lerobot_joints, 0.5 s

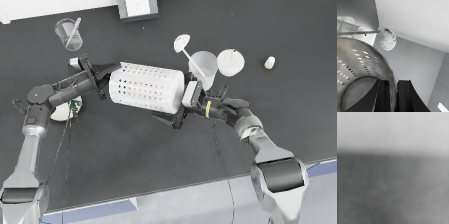R joints -1 123 -76 -79 -60 50, 492 -116 148, 49 85 -21, 87 -50 1, 99. L joints -10 150 -136 -95 64 -8, 567 1 222, 28 -96 1, 27 9 96, 4. Camera 98 -55 990, 38 -7 -92, -19 -98 0
{"right_j1.pos": -1.1, "right_j2.pos": 123.3, "right_j3.pos": -76.1, "right_j4.pos": -79.2, "right_j5.pos": -60.1, "right_j6.pos": 50.1, "right_grip.pos": 100, "left_j1.pos": -10.2, "left_j2.pos": 150.1, "left_j3.pos": -136.4, "left_j4.pos": -95.0, "left_j5.pos": 64.2, "left_j6.pos": -7.7, "left_grip.pos": 4}

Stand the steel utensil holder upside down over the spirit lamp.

{"right_j1.pos": -0.7, "right_j2.pos": 123.5, "right_j3.pos": -76.1, "right_j4.pos": -79.2, "right_j5.pos": -60.4, "right_j6.pos": 50.1, "right_grip.pos": 100, "left_j1.pos": -11.3, "left_j2.pos": 149.9, "left_j3.pos": -136.7, "left_j4.pos": -95.8, "left_j5.pos": 64.7, "left_j6.pos": -8.6, "left_grip.pos": 0}
